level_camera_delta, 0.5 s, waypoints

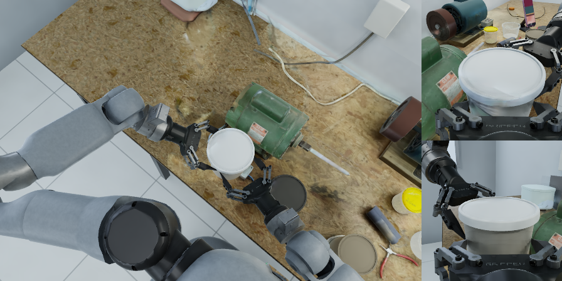R 71 853 269, -52 22 82, 84 0 54, 98. L 32 854 297, 83 52 -20, -24 0 -97, 98. Camera 1034, 0 93 37, 100 0 0

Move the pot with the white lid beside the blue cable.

R376546570501494501461 L381546560500497498460
